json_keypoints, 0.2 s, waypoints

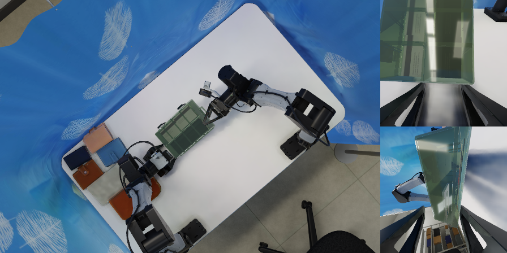R 289 -57 122, -10 98 -19, -5 -20 -98, 65. L 295 126 13, 5 -86 -51, -100 -7 2, 66. Camera 273 27 1459, 3 -2 -100, -64 -76 -1
{"right": {"points": [300.8, -174.3, 145.0, 291.0, -48.7, 163.4, 286.8, -65.8, 79.8]}, "left": {"points": [289.3, 229.0, 74.1, 252.0, 122.8, 14.3, 337.9, 128.6, 12.5]}}

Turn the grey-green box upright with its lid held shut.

{"right": {"points": [307.2, -172.4, 162.1, 297.4, -46.7, 180.3, 299.0, -63.5, 96.5]}, "left": {"points": [294.2, 229.9, 76.3, 259.8, 123.2, 15.9, 345.2, 130.6, 14.9]}}
